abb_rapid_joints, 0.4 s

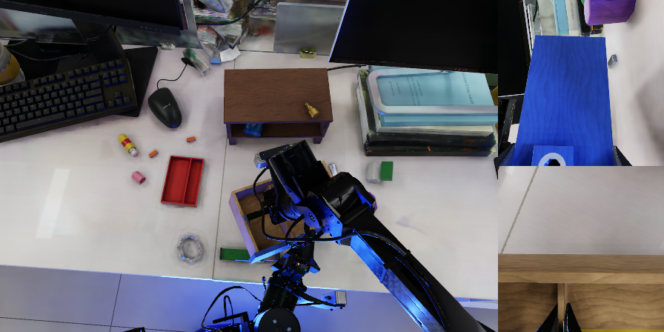R joints 37 104 88 -52 -5 11, 340 -41 100, 24 29 -93, 45 -88 -16, 4. L joints -72 116 50 57 -49 90, 272 -98 97, 92 -38 -13, -8 15 -99, 64. Camera 145 -5 769, 37 3 -93, 7 -100 0
T_ROB_R: MoveAbsJ [37.3,103.5,88.4,-51.5,-5.0,11.4], vmax, fine, tool0;
T_ROB_R: g_MoveTo 4.1;
T_ROB_L: MoveAbsJ [-71.5,115.9,50.0,57.0,-49.2,89.9], vmax, fine, tool0;
T_ROB_L: g_MoveTo 63.9;

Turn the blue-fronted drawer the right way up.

T_ROB_R: MoveAbsJ [37.1,103.5,88.3,-51.3,-5.3,11.0], vmax, fine, tool0;
T_ROB_R: g_MoveTo 0.0;
T_ROB_L: MoveAbsJ [-71.5,115.9,50.0,57.1,-49.3,90.0], vmax, fine, tool0;
T_ROB_L: g_MoveTo 76.7;
